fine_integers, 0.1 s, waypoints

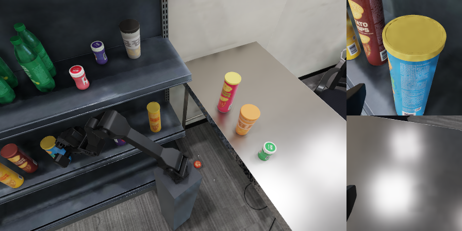R 354 -251 548, 74 0 -67, 0 -100 0, 86. L -332 698 211, -52 71 -48, 81 59 0, 85. Camera -209 10 1139, 35 46 -82, 80 -60 0
35440,-25063,54784,28730,3,12706,8600,-33175,69840,21078,-9596,-18989,-5723,8506

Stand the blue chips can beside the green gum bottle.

35407,-25084,54851,28704,17,12722,8600,-34667,71823,20095,-9624,-18849,-5797,8595
